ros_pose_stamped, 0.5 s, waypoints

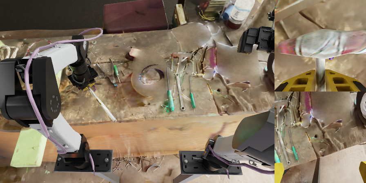R 257 -342 300, 43 -11 -90, -25 -97 0, 94. L 299 253 57, 9 9 -99, 64 -77 -1, 11. Camera -120 -2 710, 51 5 -86, 2 -100 -4
right_pose: {position: {x: 0.2566, y: -0.3420, z: 0.3003}, orientation: {x: 0.966, y: -0.122, z: 0.225, w: 0.031}}
right_gripper: {position: 0.0939}
left_pose: {position: {x: 0.2990, y: 0.2527, z: 0.0569}, orientation: {x: -0.939, y: -0.338, z: -0.055, w: 0.027}}
left_gripper: {position: 0.0109}

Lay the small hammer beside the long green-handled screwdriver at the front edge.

right_pose: {position: {x: 0.2565, y: -0.3419, z: 0.3006}, orientation: {x: 0.966, y: -0.121, z: 0.225, w: 0.031}}
right_gripper: {position: 0.0944}
left_pose: {position: {x: 0.3004, y: 0.2504, z: 0.0600}, orientation: {x: -0.940, y: -0.335, z: -0.061, w: 0.025}}
left_gripper: {position: 0.0000}
